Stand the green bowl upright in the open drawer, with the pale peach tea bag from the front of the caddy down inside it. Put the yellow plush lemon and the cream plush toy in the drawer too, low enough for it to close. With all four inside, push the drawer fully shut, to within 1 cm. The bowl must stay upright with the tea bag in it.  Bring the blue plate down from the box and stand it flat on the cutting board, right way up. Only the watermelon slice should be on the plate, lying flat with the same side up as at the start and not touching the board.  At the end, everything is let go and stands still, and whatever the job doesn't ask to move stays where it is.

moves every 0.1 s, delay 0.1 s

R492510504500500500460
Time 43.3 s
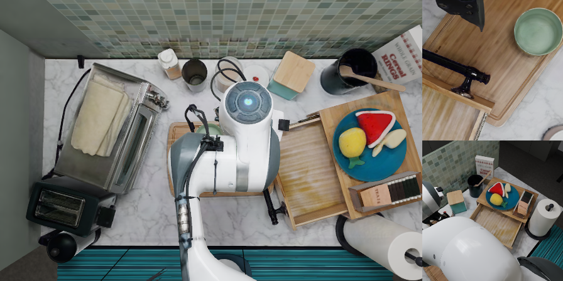C588 R514694258505600495561493421089e510601143

R484521507500500500460
R476532511500500500460
R470539514500500500462
R467541515499501500479
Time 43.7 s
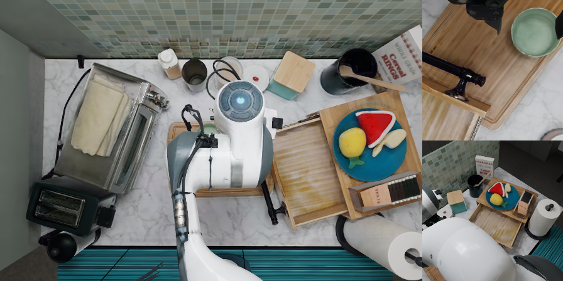C588 R511699259505600494562492422052e510601145

R476528512500501500488
R477527512
R477526513
R473530514501501499500
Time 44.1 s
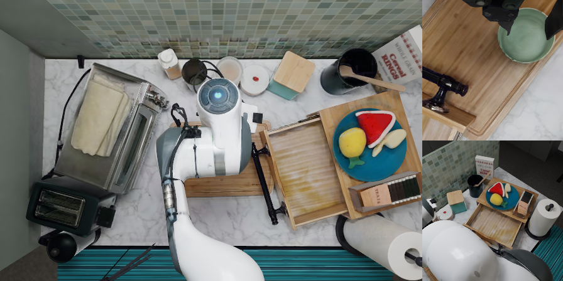C588 R503710262505600493563491423036e508603151

R478523511
R477527511
R477529513
R476533515500501499500
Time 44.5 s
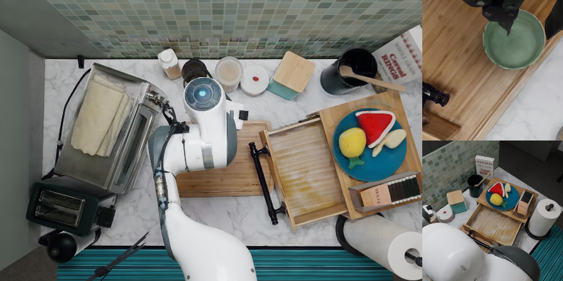C588 R496718264505600493563491423036e507605156

R481525513
R483528513
R486528513
R487528513
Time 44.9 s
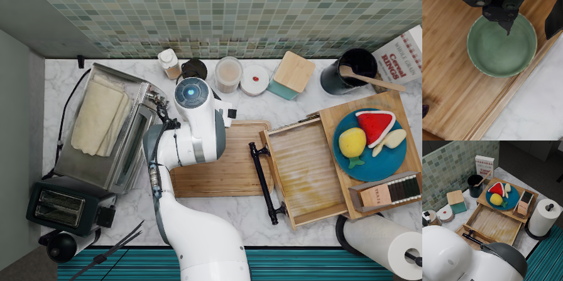C588 R490727266505600492563490423036e505608161

R488526512
R491519511
R494515509
R497511509
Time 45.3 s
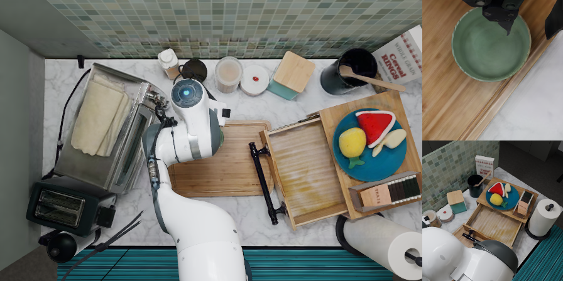C588 R487736267505600491563490423036e504611166

R498510508
R499509507
R499509507
R499509506
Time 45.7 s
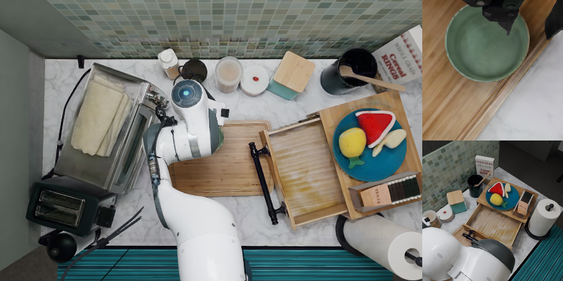C588 R486739268505600491563490423036e504612167

R499509506
R499508505
R499505505
R499502504
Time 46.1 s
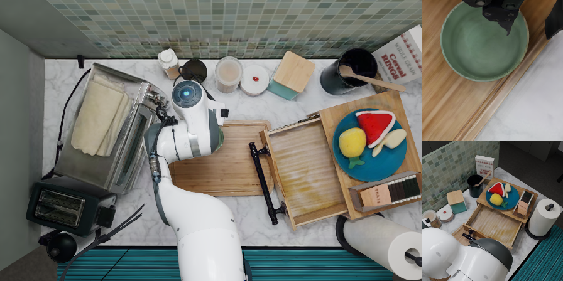C588 R486742268505600491563490423036e503613169

R499500504
R500499504
R500499504
R500499504
R500499504
R500499504
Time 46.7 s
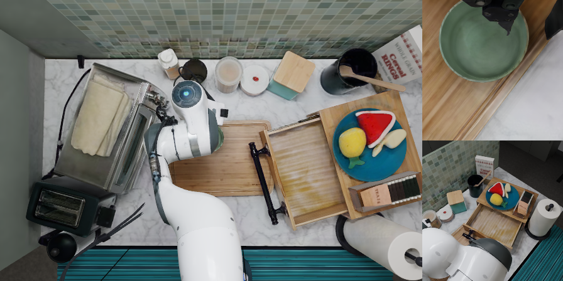C588 R486742268505600491563490423036e503613169

R499499503
R499499502
hold
hold
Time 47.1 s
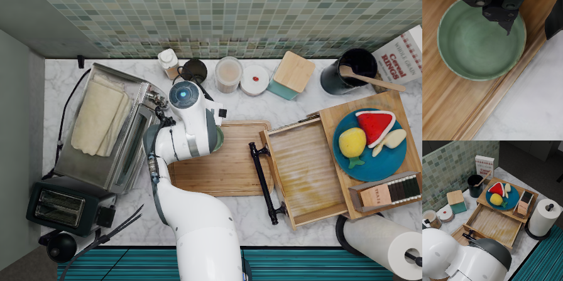C588 R486742269506600493562490422036e503613169

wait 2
R502511501
R503522500
R504533499
R505541497
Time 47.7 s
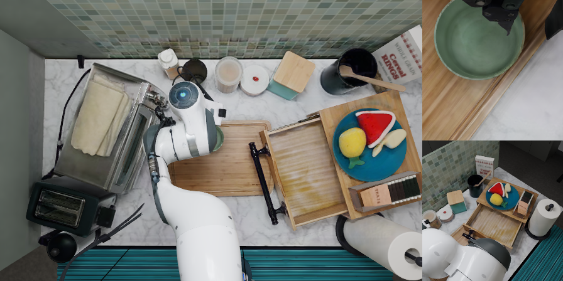C588 R486744270506600493562491422036e503614170

R505538496
R506532495
R506519496
R505509497
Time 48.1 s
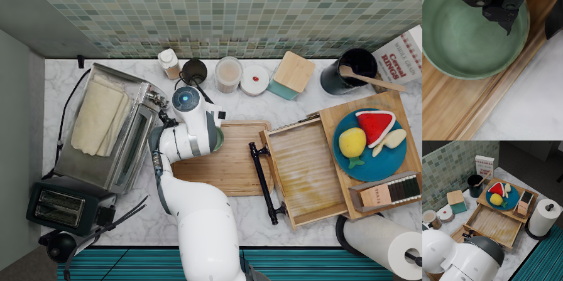C588 R486755269506600493562490423036e503617174

R505502497500500500464
R505499497500500500464
R505499497500500500465
R505499497500500500480
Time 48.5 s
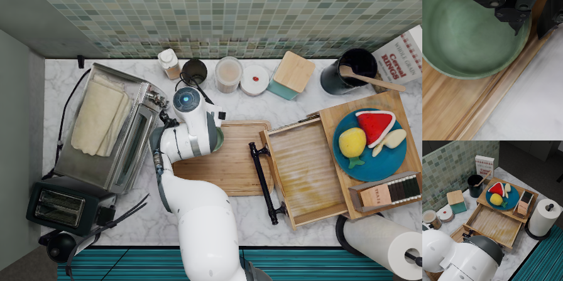C588 R486757269506600492562490422012e502618175

R505499497
R505501497
R505501497
R505501497
R505501497
R505501497
R505501497
R505492497
R505484497
R505468497
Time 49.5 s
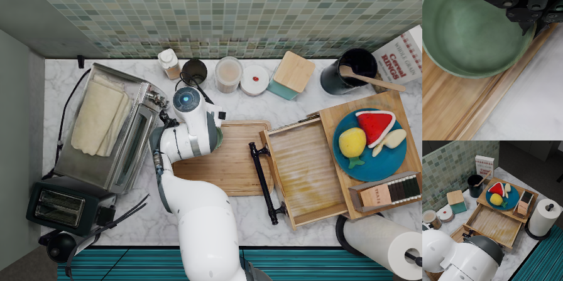C588 R486756269506600493562491422004e503618175

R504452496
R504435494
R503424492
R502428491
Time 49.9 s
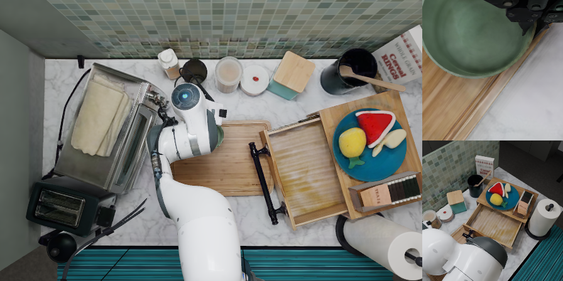C588 R486746271506600494562491422004e503615171

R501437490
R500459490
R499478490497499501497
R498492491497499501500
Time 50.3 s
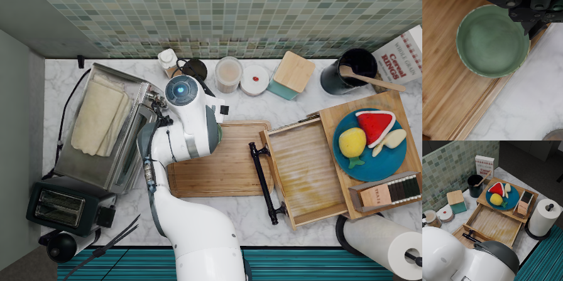C588 R487729271507600495562491422000e504610164

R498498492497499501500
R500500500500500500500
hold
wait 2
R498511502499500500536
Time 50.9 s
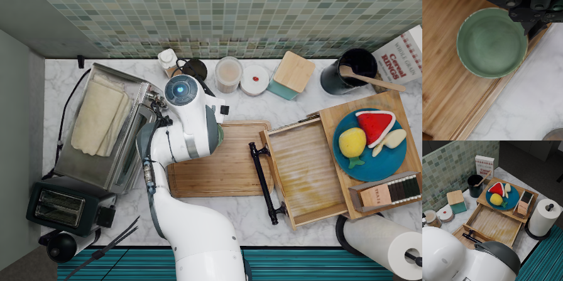C588 R487728270508600495561491422000e504610164

R496520504499500501536
R494527506498499501535
R495523505498499501522
R495521505498500501509
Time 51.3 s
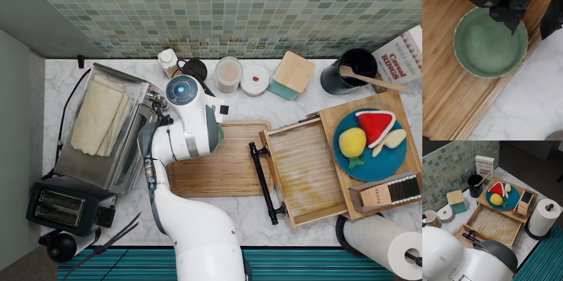C588 R487732271507600494562491422031e504611166

R495516505
R495513505
R495512504
R495511504
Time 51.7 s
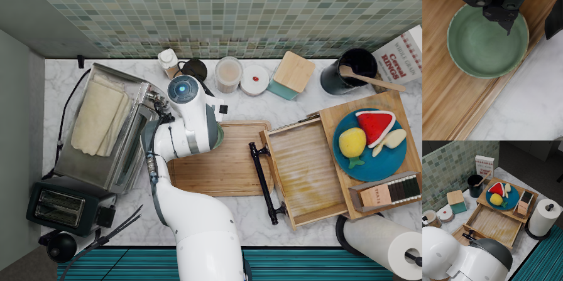C588 R487738271507599493562490422036e503613169

R495511503
R496511503
R496511502
R496508502
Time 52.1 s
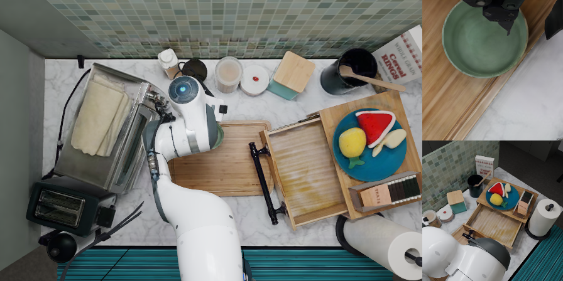C588 R487741272507599493562490422036e503614170

R496505502
R496502501
R496501501
R496500501
